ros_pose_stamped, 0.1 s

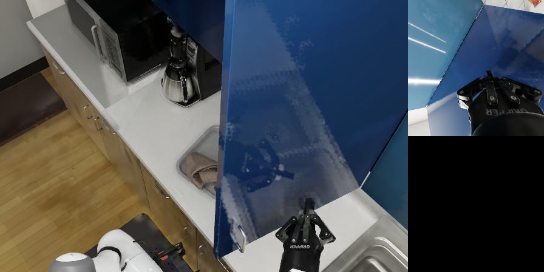R 333 -278 765, 82 57 2, -45 66 -60, 0. Camera -109 -461 1658, 35 43 -83, 77 -63 0
pose: {position: {x: 0.3334, y: -0.2783, z: 0.7652}, orientation: {x: -0.413, y: 0.566, z: -0.014, w: 0.714}}
gripper: {position: 0.0001}

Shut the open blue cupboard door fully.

pose: {position: {x: 0.3425, y: -0.2866, z: 0.7788}, orientation: {x: -0.416, y: 0.553, z: -0.039, w: 0.721}}
gripper: {position: 0.0004}
